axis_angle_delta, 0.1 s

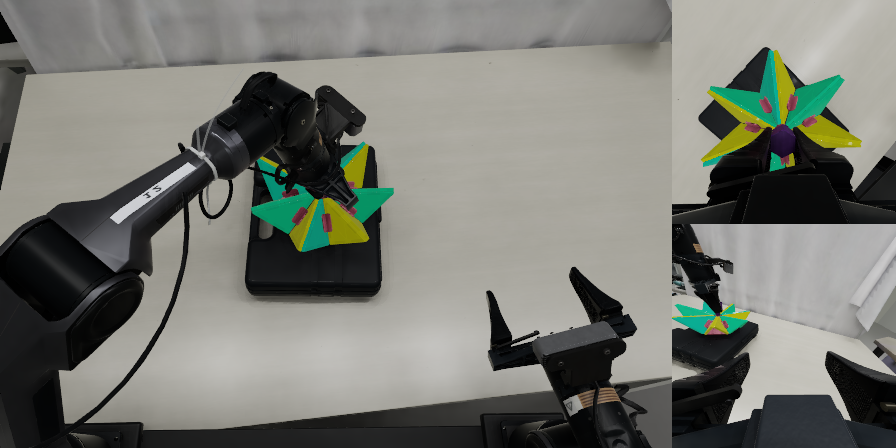R 180 -276 195, 97 13 -21, 19 -95 24, 100. L 369 -13 148, 18 -22 -96, -75 -66 1, 26. Camera -4 2 762, 44 -5 -90, -3 -100 4

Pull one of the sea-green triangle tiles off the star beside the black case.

left position: 0.3 0.0 1.6; rotation: -0.58 -0.82 0.01 1.6; gripper: 0.0
